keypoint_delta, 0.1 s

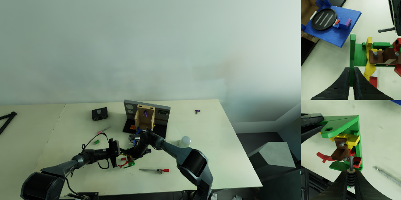R -90 826 261, -37 91 -18, 89 41 22, 10. L -170 847 308, 62 69 38, 27 26 -93, 6. Camera 936, 1 75 66, 100 -1 0

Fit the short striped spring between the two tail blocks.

R496514502509504503491496498 L500500500498498505502502495
